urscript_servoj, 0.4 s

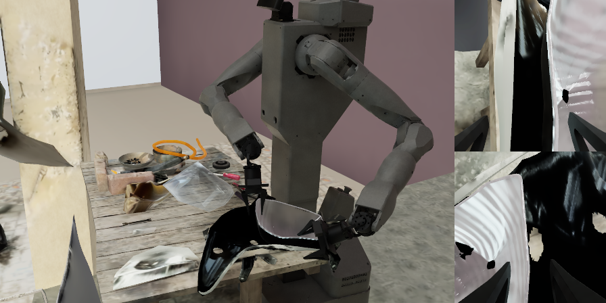R joints -62 13 98 72 -92 -47 -27, 389 438 154, 11 47 -88, 93 -36 -8, 39. L joints -47 31 34 -91 45 27 54, 264 555 63, 71 -50 -50, -15 -80 58, 79. Camera 982 1752 894, -33 -88 -34, -94 35 0
servoj([-1.0822, 0.2182, 1.7156, 1.2569, -1.6047, -0.8175, -0.4704]) # right
rq_move(144) # right
servoj([-0.8158, 0.5433, 0.5959, -1.5914, 0.7935, 0.4686, 0.9393]) # left
rq_move(30) # left

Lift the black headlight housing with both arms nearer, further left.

servoj([-1.0900, 0.1914, 1.6931, 1.3059, -1.6352, -0.8391, -0.5016]) # right
rq_move(143) # right
servoj([-0.8401, 0.5413, 0.6224, -1.5966, 0.8014, 0.4662, 0.9644]) # left
rq_move(28) # left
